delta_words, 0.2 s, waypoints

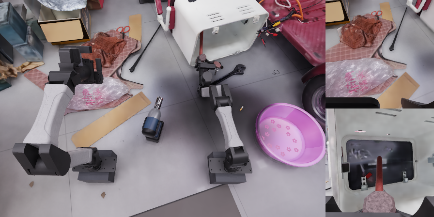R 269 929 856, 3 -29 96, 100 5 -1, 43. L -303 665 494, 3 67 75, 100 -2 -3, 74. Camera 1013, 1 89 46, 100 -1 0

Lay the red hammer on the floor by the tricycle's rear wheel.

R left 6 up 20 near 16 tipnear 1 tipright 1 close 43 L right 0
